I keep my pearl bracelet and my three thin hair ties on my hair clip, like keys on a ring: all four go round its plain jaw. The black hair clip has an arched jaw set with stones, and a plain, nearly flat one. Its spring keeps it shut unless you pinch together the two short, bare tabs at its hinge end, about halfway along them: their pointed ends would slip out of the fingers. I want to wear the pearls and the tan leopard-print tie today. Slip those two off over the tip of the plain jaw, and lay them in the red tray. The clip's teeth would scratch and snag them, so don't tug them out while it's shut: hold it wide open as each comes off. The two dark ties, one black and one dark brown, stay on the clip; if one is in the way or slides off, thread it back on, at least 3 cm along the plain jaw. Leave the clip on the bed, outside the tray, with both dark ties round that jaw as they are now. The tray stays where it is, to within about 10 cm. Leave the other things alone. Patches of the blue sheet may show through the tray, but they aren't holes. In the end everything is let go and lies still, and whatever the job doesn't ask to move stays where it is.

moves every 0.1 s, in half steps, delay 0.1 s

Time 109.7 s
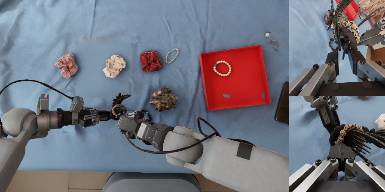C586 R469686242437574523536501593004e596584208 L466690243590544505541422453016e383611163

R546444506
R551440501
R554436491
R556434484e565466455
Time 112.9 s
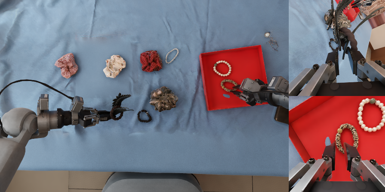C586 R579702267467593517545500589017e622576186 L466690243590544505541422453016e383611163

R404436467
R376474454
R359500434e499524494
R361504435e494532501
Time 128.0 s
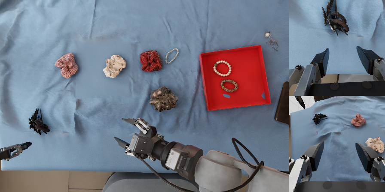C586 R475655235423556529535501594060e616577193 L385685216518597514595479522049e361554134

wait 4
L503520505509490508468
L506540509519480518468
L520558500522474522476
L526566501526470525493
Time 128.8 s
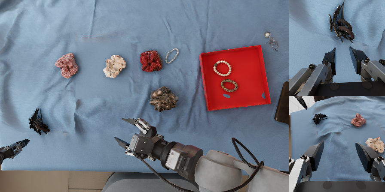C586 R475655235423556529535501594060e616577193 L383689219506596526594485531021e361555135

L531568499521476520500
L528568501514482513500
L510558512507492507500
L501552514
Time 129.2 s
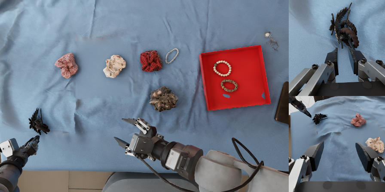C586 R475655235423556529535501594060e616577193 L387701221489591539589492544018e361566138

L491536517
L496528513
L498514510500500500483
L501506506500500498483
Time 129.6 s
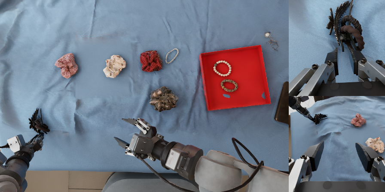C586 R475655235423556529535501594060e616577193 L386708223488591539589493545014e362573140

L501500504502500498490
L501498504500500500494
L502500500500500500494
L502500502500500500494
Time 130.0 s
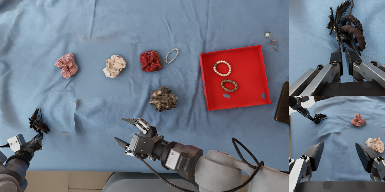C586 R475655235423556529535501594060e616577193 L386709223488591539589493545006e362573141

hold
hold
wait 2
L499484508483504503494
L496468511468506507494
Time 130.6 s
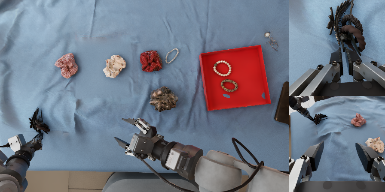C586 R475655235423556529535501594060e616577193 L386709222488593536590495544006e362574141

L494452532466506506495
L494452532464508506495
L494454533466508506495
L494456533467506504495
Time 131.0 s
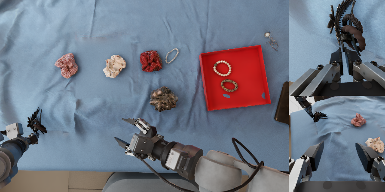C586 R475655235423556529535501594060e616577193 L385702224485598510592510538006e363578146

L496474524481502503495
L494488521
L494500501
hold
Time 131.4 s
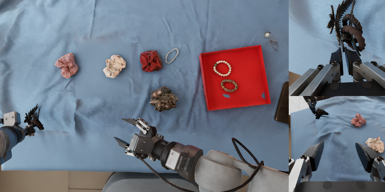C586 R475655235423556529535501594060e616577193 L384697227483599499592516535006e365583152

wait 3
L498494500497516518495
L498486500492530535495
L514484500489538541495
L512484502489538541495
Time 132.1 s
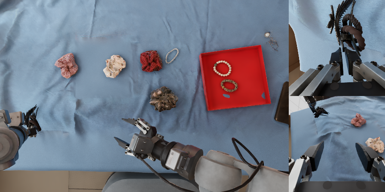C586 R475655235423556529535501594060e616577193 L382695227466594498592533522006e367586156

L508486501489538541495e521514554
L506488501488538543495e523502563
L502488502488540545495
L502492502488540543495
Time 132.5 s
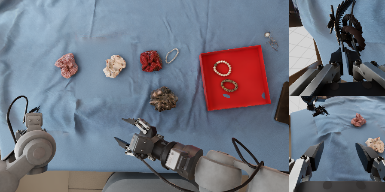C586 R475655235423556529535501594060e616577193 L383692227440580503580560496006e373588168

L491484505490542547495
L487482504489544553495e624404695
L481476507488546557495e668420697
L471470513487548561495e704448679
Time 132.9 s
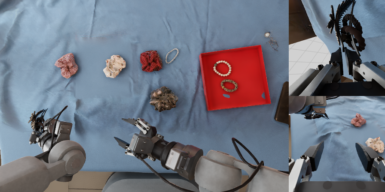C586 R475655235423556529535501594060e616577193 L386693226424564514559576474006e386578194

L467470516492534543495e642472605
L477480514499516518495
L489494504
hold
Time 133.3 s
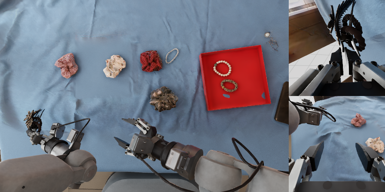C586 R475655235423556529535501594060e616577193 L383689228415546526535586462006e407571213

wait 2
L502510498510490479495
L504520499520482459495
L502518498523476449495e428436461
L507520497524476447495e426440450
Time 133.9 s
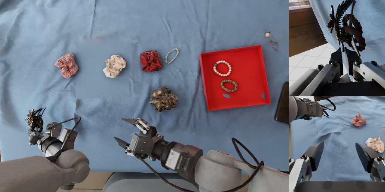C586 R475655235423556529535501594060e616577193 L383693228424560525554580473006e400567208

L504516501523478449495
L499518494523478449495
L503520496523478449495
L503520494523476449495
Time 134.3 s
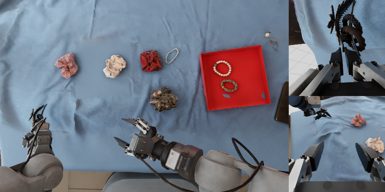C586 R475655235423556529535501594060e616577193 L385697229446580527582556496006e383558194

L503520496523476449495e420500380
L499520496523476449495e427508373
L499520496523476451495
L496520497522478455495
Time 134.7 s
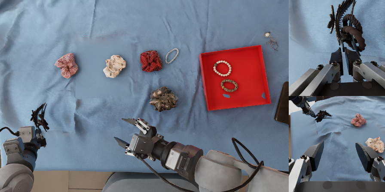C586 R475655235423556529535501594060e616577193 L387702228474590535596521517006e369557173

L493528493512488476495
L488536488503494494495
L497528483
L494516475e495510485
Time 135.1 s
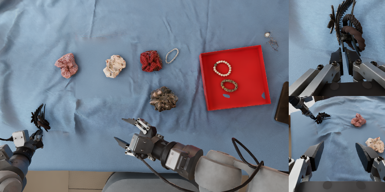C586 R475655235423556529535501594060e616577193 L386707227485590540597505525006e365560165

L490508468e490506468
L488504463
L496502477
L500502490
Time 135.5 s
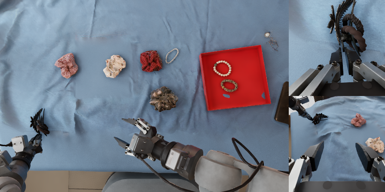C586 R475655235423556529535501594060e616577193 L384708222484590540597505525006e364561162

hold
hold
hold
L500500498498500498514
L500498498498500498505
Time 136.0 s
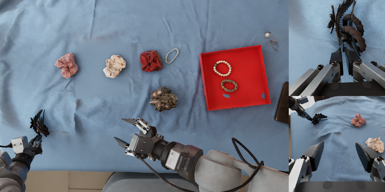C586 R475655235423556529535501594060e616577193 L385709221485591540597505525007e364561161

L498496500500500500509
hold
L504476489
L506452477
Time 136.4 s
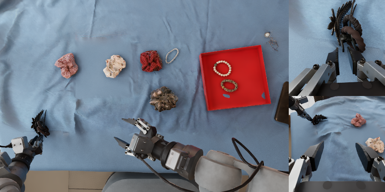C586 R475655235423556529535501594060e616577193 L385708221485591540597505525016e364560157

L514428466
L520412465
L523422474503498496540
L521436487505498497540
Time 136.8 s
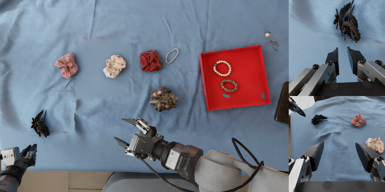C586 R475655235423556529535501594060e616577193 L386695213484591538597506524021e361559135

L513464496502500498534
L506486501502500498514e502496490
L501496504500500500505e499492506
hold
